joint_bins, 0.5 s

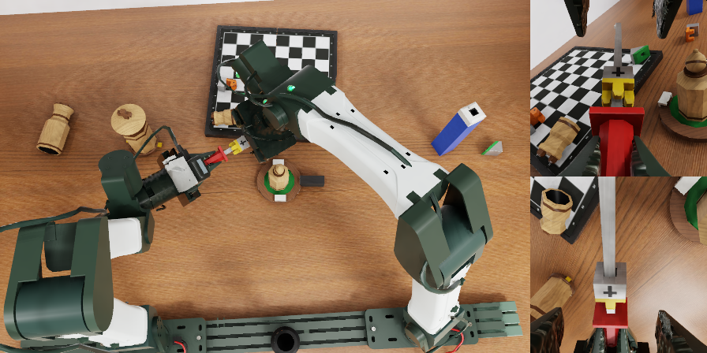R joints 36 112 96 -55 -12 98, 343 47 152, 15 35 -92, -84 -45 -31, 55. L joints 2 96 21 48 57 41, 321 122 106, 53 -81 -24, -84 -45 -31, 20. Camera 8 26 895, 33 0 -94, -5 -100 -1

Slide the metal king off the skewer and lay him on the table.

131 138 123 144 129 131 153 128 128 128 128 128 128 0
